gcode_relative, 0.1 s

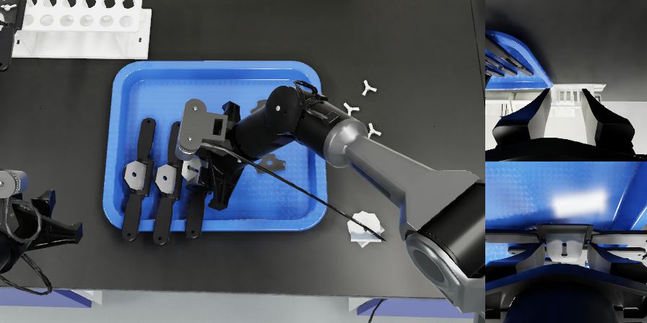R 288 68 42, -4 60 -80, -99 10 12, 53. L 217 280 117, 72 -8 -69, 10 100 -2, 38. Camera -3 0 846, 35 0 -94, 1 -100 0

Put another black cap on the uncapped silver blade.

T1 G91 G1 X1.7 Y-3.8 Z7.3 A-0.3 B0.1 C-1.4 S51.8
T2 G91 G1 X0.0 Y0.0 Z0.0 A0.0 B0.0 C0.0 S38.7
